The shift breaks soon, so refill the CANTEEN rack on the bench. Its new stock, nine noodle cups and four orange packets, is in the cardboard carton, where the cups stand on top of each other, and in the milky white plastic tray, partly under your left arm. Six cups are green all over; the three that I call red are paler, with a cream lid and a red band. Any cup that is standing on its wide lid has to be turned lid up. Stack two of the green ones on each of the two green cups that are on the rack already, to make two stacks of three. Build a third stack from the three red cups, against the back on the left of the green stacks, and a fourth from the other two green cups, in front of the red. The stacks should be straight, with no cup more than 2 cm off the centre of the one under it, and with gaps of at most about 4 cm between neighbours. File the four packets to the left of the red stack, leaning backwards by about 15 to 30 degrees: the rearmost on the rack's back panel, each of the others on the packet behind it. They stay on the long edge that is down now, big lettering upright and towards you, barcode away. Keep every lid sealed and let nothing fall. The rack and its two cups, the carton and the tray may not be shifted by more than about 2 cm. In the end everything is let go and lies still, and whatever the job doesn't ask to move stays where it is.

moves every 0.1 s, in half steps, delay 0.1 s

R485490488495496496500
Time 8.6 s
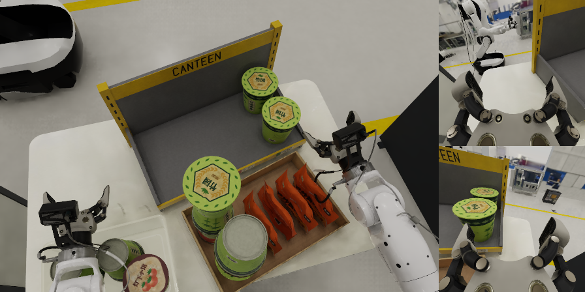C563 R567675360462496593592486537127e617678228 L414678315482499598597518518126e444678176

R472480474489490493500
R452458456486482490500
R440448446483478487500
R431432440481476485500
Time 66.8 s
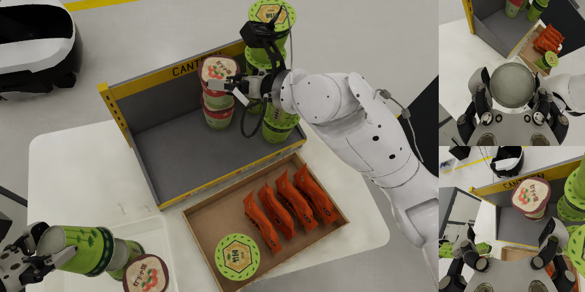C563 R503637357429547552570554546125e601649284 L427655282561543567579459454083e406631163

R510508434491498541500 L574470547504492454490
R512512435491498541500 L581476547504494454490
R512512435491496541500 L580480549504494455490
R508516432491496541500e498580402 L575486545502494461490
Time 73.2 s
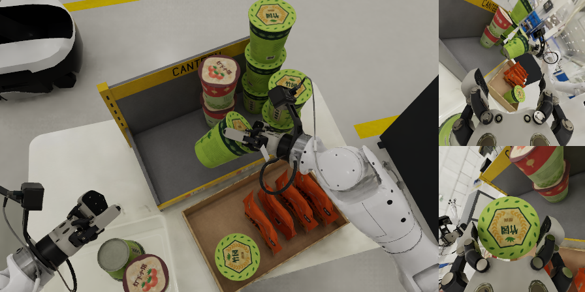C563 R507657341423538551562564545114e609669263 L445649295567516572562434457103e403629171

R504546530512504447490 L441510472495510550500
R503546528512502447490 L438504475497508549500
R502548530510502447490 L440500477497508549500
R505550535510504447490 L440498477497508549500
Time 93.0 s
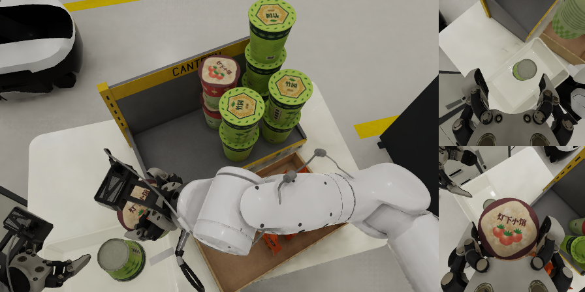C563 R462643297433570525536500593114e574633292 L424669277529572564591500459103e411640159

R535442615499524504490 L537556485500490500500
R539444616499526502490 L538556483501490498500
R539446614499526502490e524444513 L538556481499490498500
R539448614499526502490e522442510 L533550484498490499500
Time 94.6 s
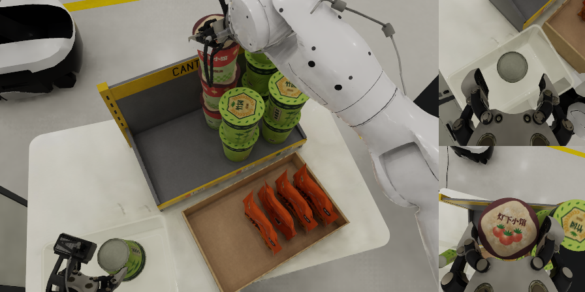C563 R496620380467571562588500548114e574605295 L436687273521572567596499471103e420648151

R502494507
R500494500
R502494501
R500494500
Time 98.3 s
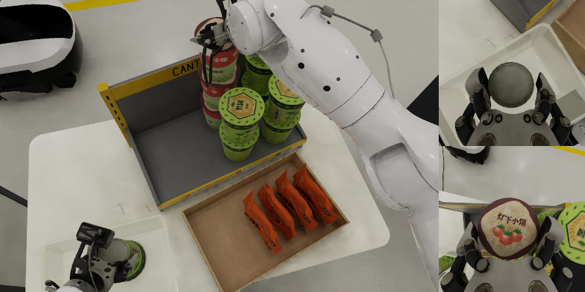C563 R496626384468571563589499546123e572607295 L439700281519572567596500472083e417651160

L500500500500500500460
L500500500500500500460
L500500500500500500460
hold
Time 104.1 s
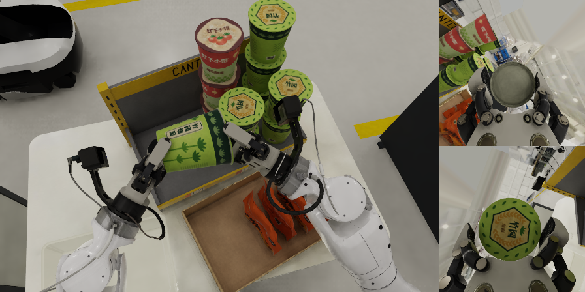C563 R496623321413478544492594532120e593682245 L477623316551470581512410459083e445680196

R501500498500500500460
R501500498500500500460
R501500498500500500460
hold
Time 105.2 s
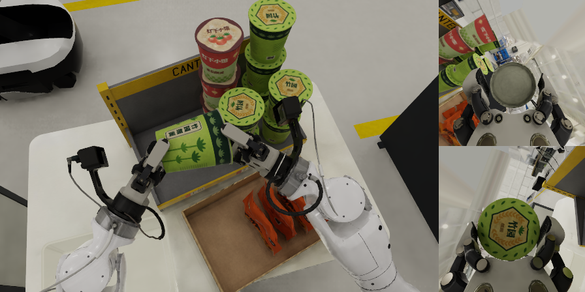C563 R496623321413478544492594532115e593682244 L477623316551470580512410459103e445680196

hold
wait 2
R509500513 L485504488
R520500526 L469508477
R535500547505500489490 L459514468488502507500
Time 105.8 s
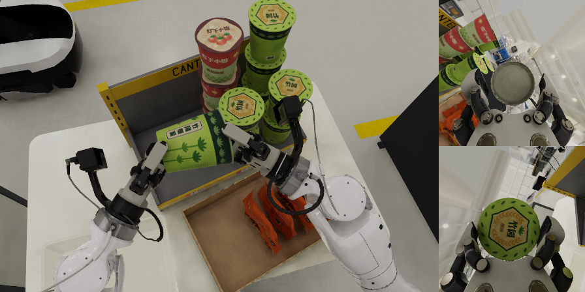C563 R498623323413478543492594532115e595681247 L475623314551470580511410458103e443679194

R544498558509500475490 L461518467475506514500
R551492564513500466490 L480524468467508522500
R552490562516498463490 L500534471462510527500
R552486562517500461490 L522540473461512529500
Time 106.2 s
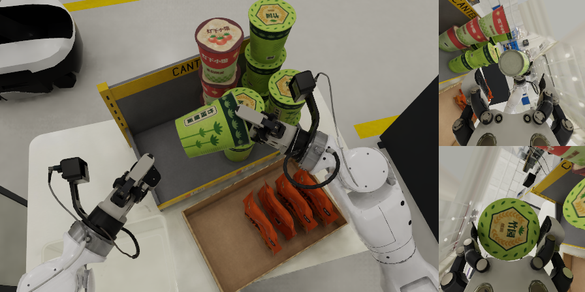C563 R506623333408494540511591540115e603674259 L471631308559498581522404481103e433674191

R550486559515500461490 L535546476461512529500
R545482554515498461490 L551554479459512528500
R544484551515498459490 L559558481460512526500
R541482546517500459490 L567560483462514525500
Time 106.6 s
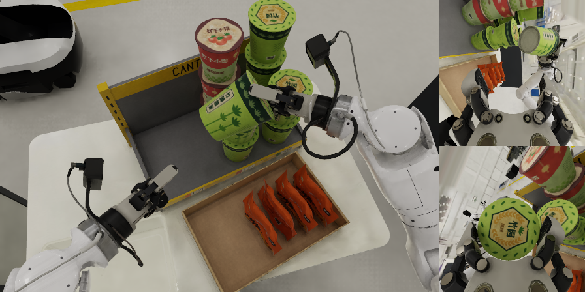C563 R515621343409517538536579549115e612660272 L480643304562533571540409508103e422665197

R540482544517500459490 L570562486462514527500
R538482542515498461490 L573566489462512527500
R540482542515498461490 L573568489464512527500
R538486542515498459490 L570584488458510532500e448310608
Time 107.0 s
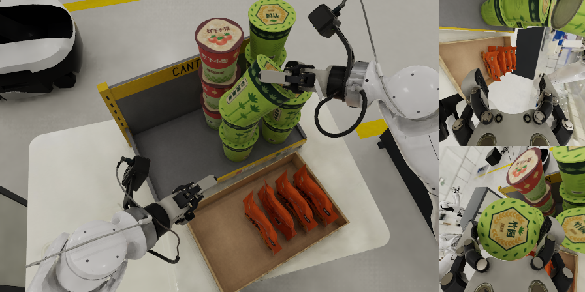C563 R523618351417539540555559559115e617644282 L496654301561558553554420525103e414647213

R537488541515498459490 L570590488454510533500e492320628
R538490542515500459490 L567590491453510537500e533332637
R538494542515500461490 L566586493455510537500e570352637
R538498543515498461490 L558572499461510535500
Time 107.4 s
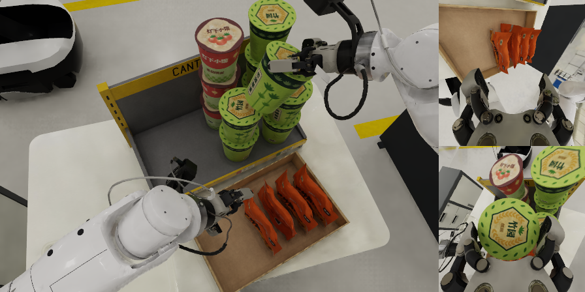C563 R529617358429555543567536565115e617632287 L510669297553580529569440541103e414622232

R540502544515498459490e503436513 L558564499462510531500
R533504538514498464490e506440508 L556556501466508526500e625416582
R534506534513500468490 L547550502471506523500
R526508526509500475490 L531536506479504517500
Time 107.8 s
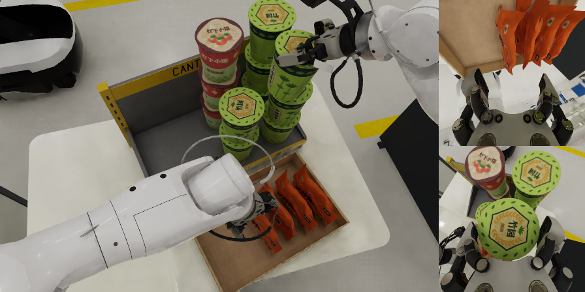C563 R536618365445568549572509569115e617621289 L524682295537593501581467548103e436603252

R518504517507500483490 L526526505484502512500e581472524
R508500508504500493490e504478499 L511512507494500507500e545478510
R503498505e507482498 L500504506
R505496505 L496500505
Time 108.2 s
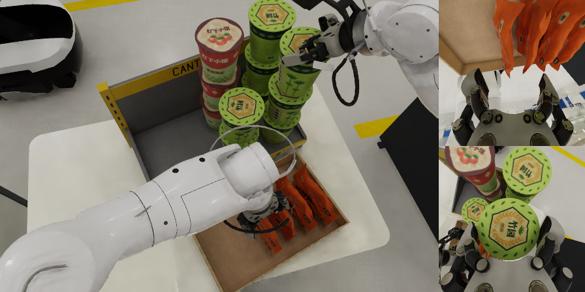C563 R539619368452571551572499570115e617617290 L528687295530595492584478549103e450598257

R503496503
R501498502
hold
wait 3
L500500500500500500460
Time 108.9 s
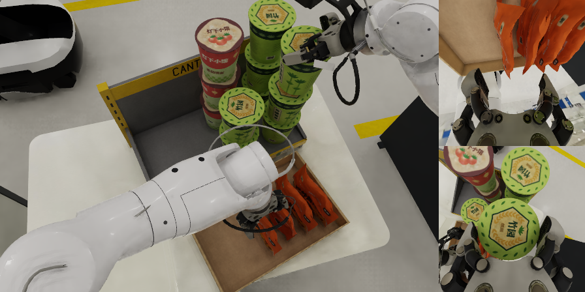C563 R539619368452571551572499569115e618616290 L528687295530595492584478549103e450598257

L500500500500500500460
L500500500500500500460
L500500500500500500471
L500500500500500500483
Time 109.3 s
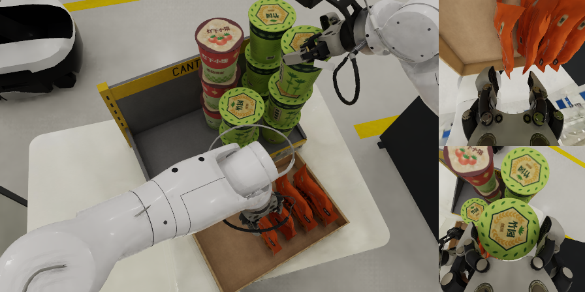C563 R539619368452571551572499569115e618616290 L528687296530595492584478549050e450598257

L500500500500500500493
hold
hold
hold
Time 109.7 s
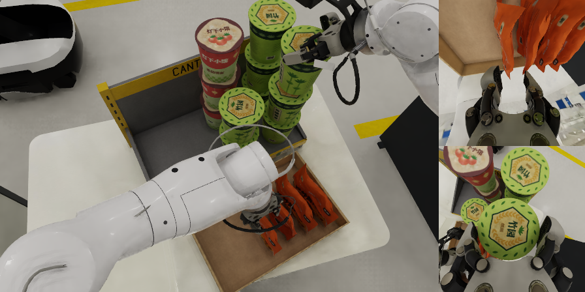C563 R539619368452571551572499569115e618617289 L528687296530595492584478549043e450598257

hold
R494522507 L493518502500502500500
R491540512 L487534503
R492542508 L487532501498502501500
R495522503 L494530498e522486502
R496506499e507484498 L499530502e528480503
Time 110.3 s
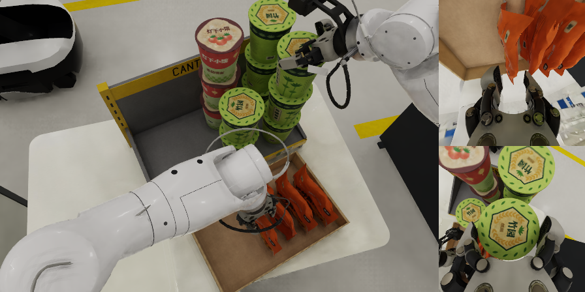C563 R538624370452571552573499569115e618618289 L526692296530595491585478548043e451600258

Re509480496 L492528498
L492520498
L493516494e513484499
L491516494e517476498
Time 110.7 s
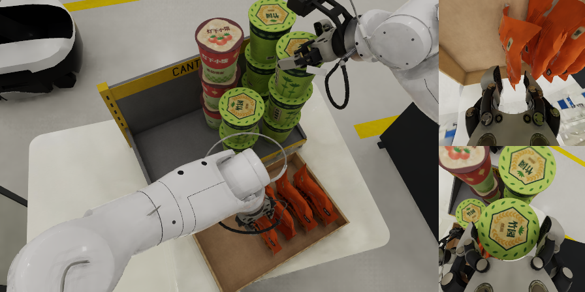C563 R538624370452571552573499569115e619616289 L526697296531595491584477548043e454597258

L491510495
Re505484497 L493510494
Re507480498 L498512493
L496514493e513488499
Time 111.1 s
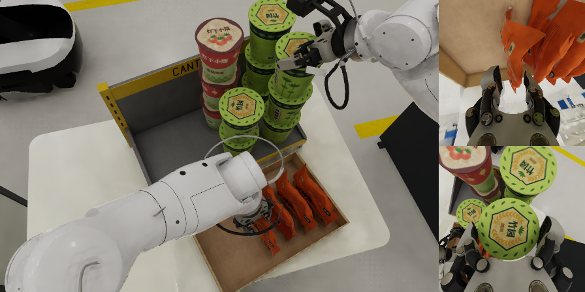C563 R538624370452571551572499569115e619615289 L524699296530595491585478548043e456595258

L496510493e515486500
L495504495
hold
L501502496
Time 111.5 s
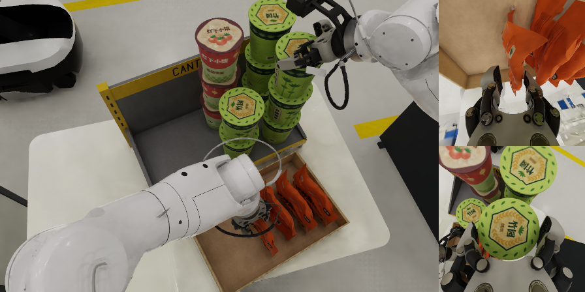C563 R538624370452571552572499569115e620614289 L524700295529595491585478548043e457594258

L501502496
hold
hold
hold
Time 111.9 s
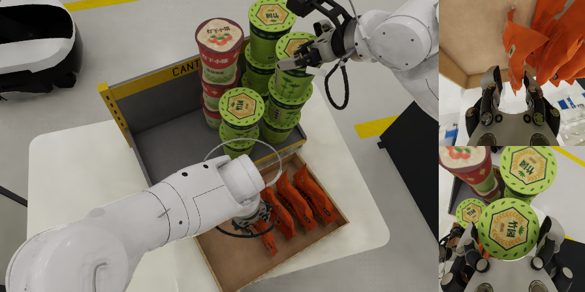C563 R538624370452571551572499569115e620614288 L524700295529595491585478548043e457594258

hold
R502500501498500499514 L500500500500500500460
R502500501498500499512 L500500500500500500460
R500500500500500500510 L500500500500500500470
L500500500500500500483
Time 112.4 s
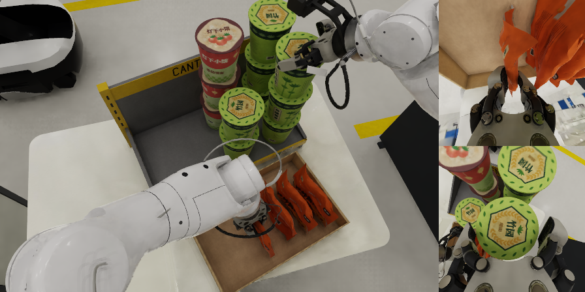C563 R538625370452571551572499569124e620614288 L524700295529595491585478548018e457594258

R498498499 L500500500500500500484
L500500500500500500485
L502500501500500500485
R502492499 L498484499
R505486495 L496468499
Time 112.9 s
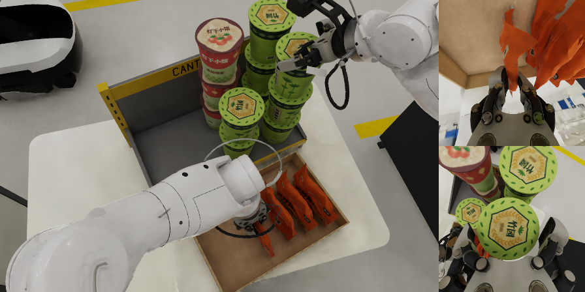C563 R538624370452571551572499569125e620613288 L524700294529595490585479548016e457592257

R511474489 L494432498
R514464485 L494404500
R519454482 L493384502
R522450479e520468489 L492378500e496416455
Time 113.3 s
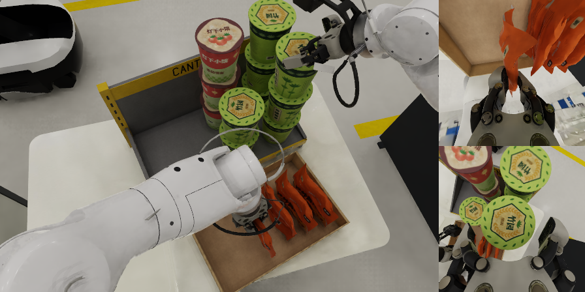C563 R541619367452571551572499569125e622611287 L522683293529595490585479548016e455583253

R535458478502502501500e532472480 L485406510505478497490e491426456
R549470480 L473440524508458500490
R557486482502504501500 L452470532506452502490
R561488483503506503500 L448480540506452500490
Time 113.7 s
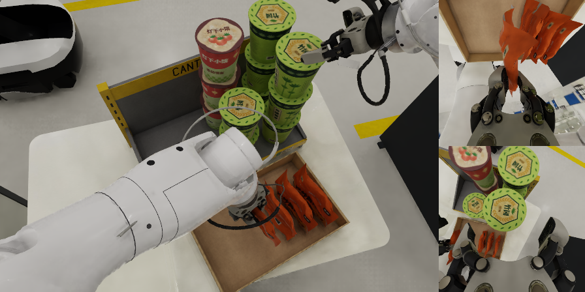C563 R548612364452571552573499568125e627608284 L519670296531595498574477563016e453572246

R562496486503506503500 L438492552507452498490e492474477
R559502487503506503500 L433498556507454498490e496480482
R559506487503506503500 L423506564506454502490
R561508490503506503500e544500454 L424508566504454499490
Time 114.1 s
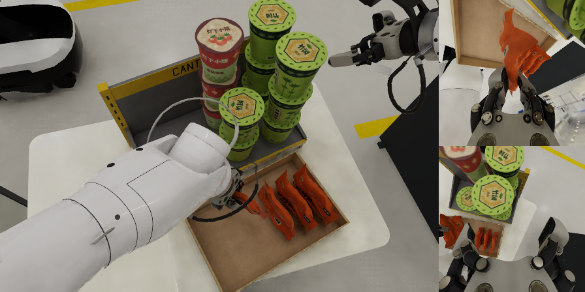C563 R562612361453568556576499565125e637610275 L505669308530594514545473585016e450569243

R560514492503506503500e542500453 L422512572506454500490
R560516492504508501500 L422516572504454499490
R558520491503508503500 L422520572504456499490
R556522492503506503500 L423520577504456499490e472544519
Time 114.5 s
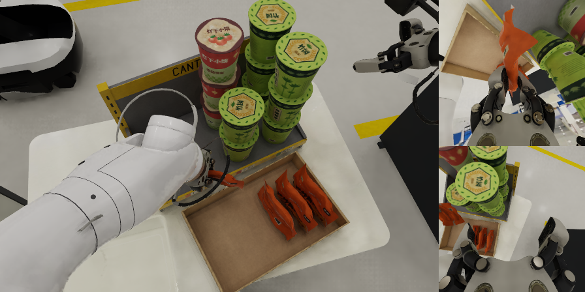C563 R574614359454565561580499560125e645611266 L490672322524593526515469594016e448572244

R557526495503508503500 L425522579502456499490e468558525
R555528494505508504500 L435520580503456497490
R555532494505508504500 L440520583502456499490
R557532495503510503500 L443518588501456498490e492584535
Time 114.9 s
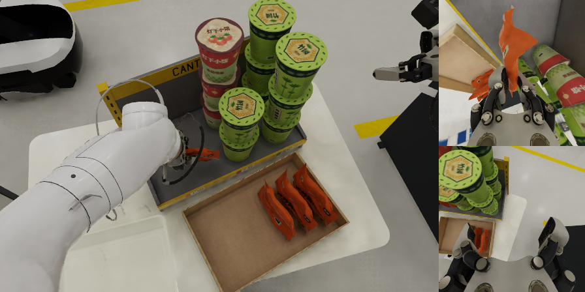C563 R586619359456561566583499556125e651612256 L476677338515593534484468594016e445584250

R551528495503508503500 L453518582501462498490e483602533
R543526495503506503500 L467516576502464494490
R532522496 L478512556502474494490
R523516498500504500500 L485508541503482497490
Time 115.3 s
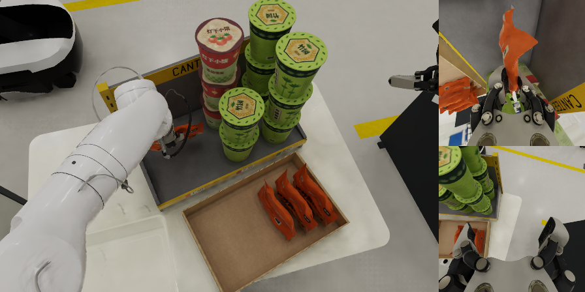C563 R594623358458558570585499552125e655612248 L468680351507593536464468588016e445597255

R511508499 L488504520502490499490
R502504499 L496500507e496518501
Le494512500
hold
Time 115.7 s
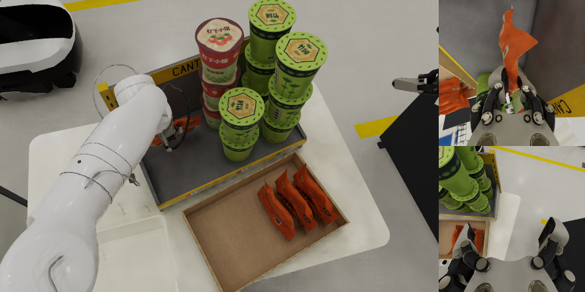C563 R596624358459558570586499551125e655611246 L467681355506592538459468585016e446603257

hold
L498498501
L498498501
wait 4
L495510505501498502490
L491518510501496502490
L495518509501496502490
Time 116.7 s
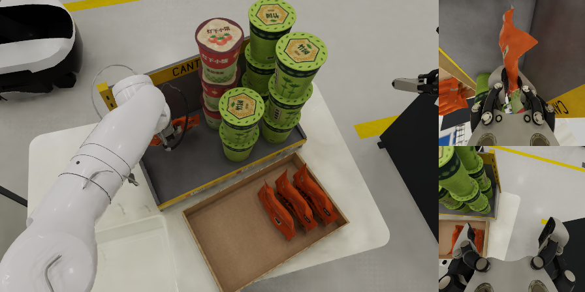C563 R596624358459558570586499551125e655611246 L465682356504592539457467584016e446605257

L500516506e496532501
L501514504e492536500
L505518504
L501516504
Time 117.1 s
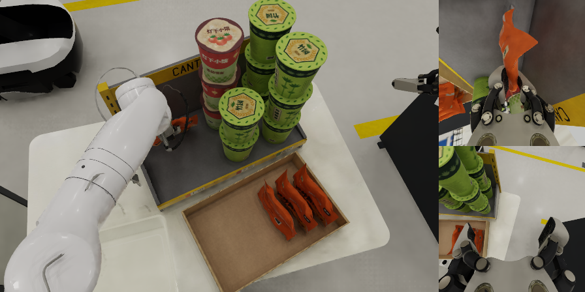C563 R596624358459558570586499551125e655611246 L464685357503592539457466583016e447610258

L499514504
L503512503500500500490e498524499
L504508501e496520499
L509504498
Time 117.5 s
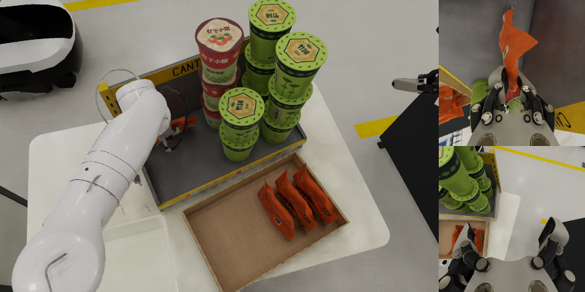C563 R596624358459558570586499551125e655611246 L464686358502592540457465583016e447612258

hold
hold
L506500500
L504500501
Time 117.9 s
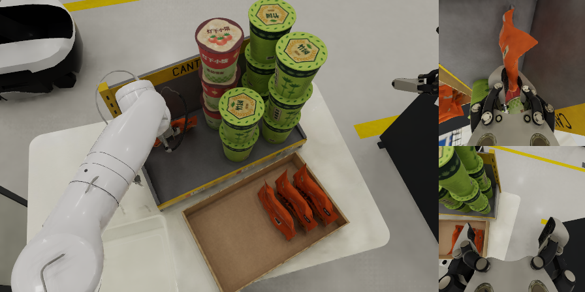C563 R596624358459558570586499551125e655611246 L464687358503592539457466583016e447613258

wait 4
L500500500500500500525
L500500500500500500525
L500500500500500500520
L500500500500500500505
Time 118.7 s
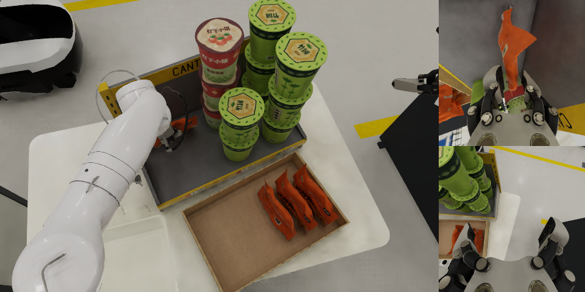C563 R596624358459558570586499551125e655611246 L464687358503592539457466583039e447613258

hold
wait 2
L496496507507500504500
L494494515513502506500
L488490522520504510500
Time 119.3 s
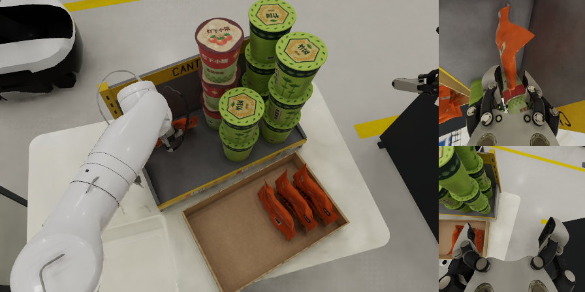C563 R596624358459558570586499551125e655611246 L464686360502590544458461582039e445613257

L481486530525504513500
L483486524527504516500
L486488521531502517500
L489492516531502517500e467514485
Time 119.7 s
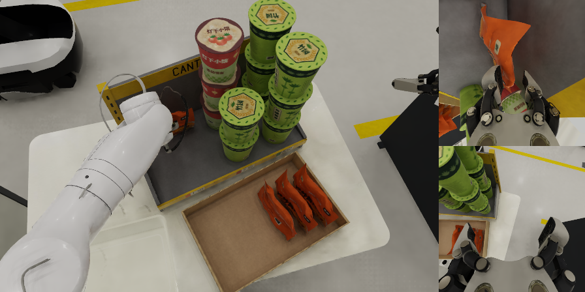C563 R596624358459558570586499551125e655611246 L461683366495580560463443573039e442612256

L494496513531502517500e473520486
L497500512531502515500
L497504510529502516500
L495506505527500516500
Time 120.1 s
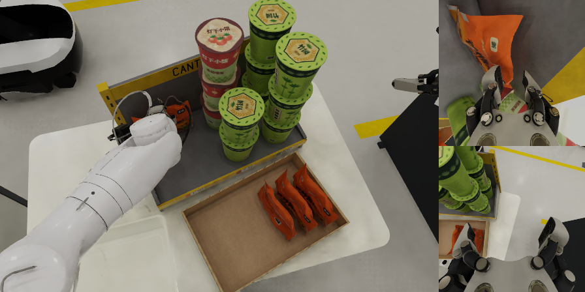C563 R596624358459558570586499551125e655611246 L459680370485559579472421554039e437615254

L496508501525500513500
L496508501518502511500
L493510504512500509500
L499496498507500504500e493512496
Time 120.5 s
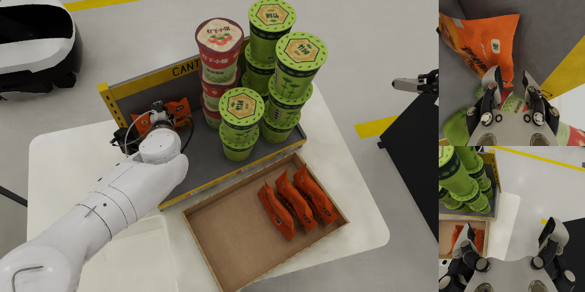C563 R596624358459558570586499551125e655611246 L458680371482547587479412543039e436617253

L506490487e486502492
L522460458497504503500
L539436434494510509500
L564440424489522516500
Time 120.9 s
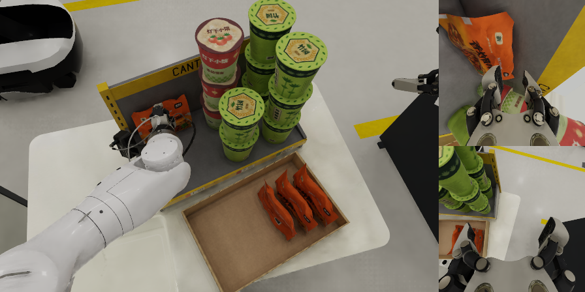C563 R596624358459558570586499551125e655611246 L460676366481546587482412543039e433615251

L578458420484528522500e472460480
L586482420481530526500e487476488
L589490425483530524500
L590504429482532526500
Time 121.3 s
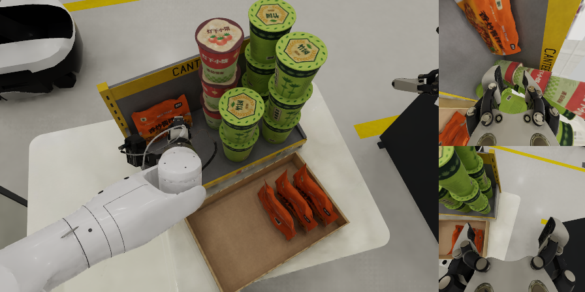C563 R596624358459558570586499551125e655611246 L478669348490555583509418556039e429606248

L592512430480534528500
L589518433480532528500
L588520437480530528500e534500520
L588524437480532528500e539506523
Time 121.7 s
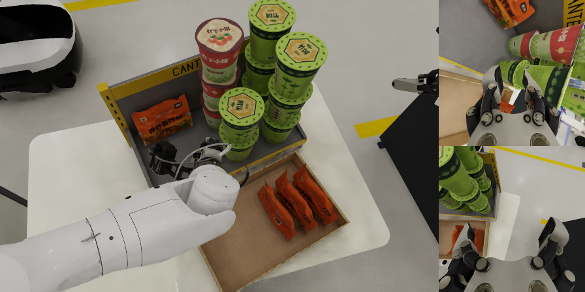C563 R596624358459558570586499551125e655611246 L493672336495565576535430562039e434601251

L592528438481532524500
L589528439481532526500
L587528441480530528500
L584526442480530528500
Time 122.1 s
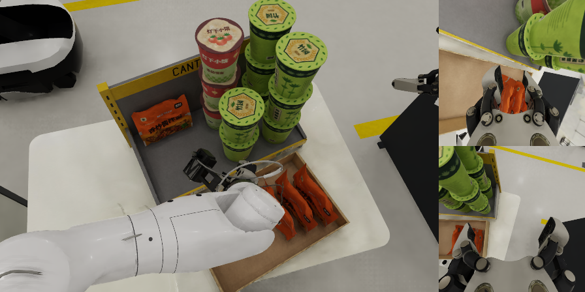C563 R596624358459558570586499551125e655611246 L514679321498577564564452560039e447601256

L584526444482530528500e582500520
L575524452485528525500e579496515
L570522457486524521500
L548514469489516516500
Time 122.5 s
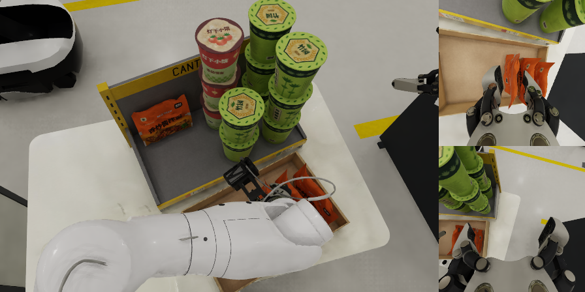C563 R596624358459558570586499551125e655611246 L530685310495584555583473549039e462600260

L535510478492512512500
L517504492496506505500e530484498
L506500500e515484498
L494498507
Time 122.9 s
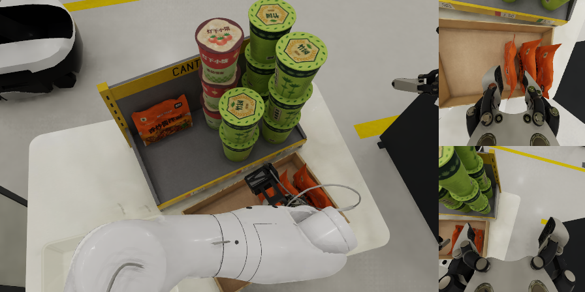C563 R596624358459558570586499551125e655611246 L535686307494585552586478546039e470599260

L497500503
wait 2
L500518500
L502538499501496502500
L504548495
